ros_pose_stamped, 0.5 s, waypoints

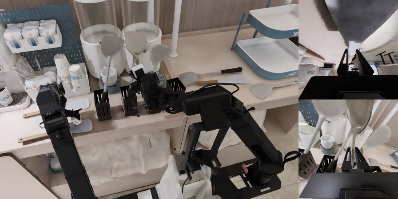R 431 61 218, 100 0 -7, 2 -95 30, 14. L 372 473 23, -4 40 -91, -100 -4 3, 22. Camera -203 197 769, 65 -18 -74, -26 -96 0
right_pose: {position: {x: 0.4311, y: 0.0611, z: 0.2177}, orientation: {x: 0.722, y: 0.112, z: 0.674, w: 0.104}}
right_gripper: {position: 0.0142}
left_pose: {position: {x: 0.3721, y: 0.4735, z: 0.0226}, orientation: {x: -0.705, y: 0.678, z: 0.158, w: 0.134}}
left_gripper: {position: 0.0221}

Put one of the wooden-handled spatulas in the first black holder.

right_pose: {position: {x: 0.3941, y: 0.0497, z: 0.2225}, orientation: {x: 0.725, y: 0.130, z: 0.668, w: 0.108}}
right_gripper: {position: 0.0234}
left_pose: {position: {x: 0.3769, y: 0.4677, z: 0.1076}, orientation: {x: -0.783, y: 0.605, z: 0.022, w: 0.142}}
left_gripper: {position: 0.0000}
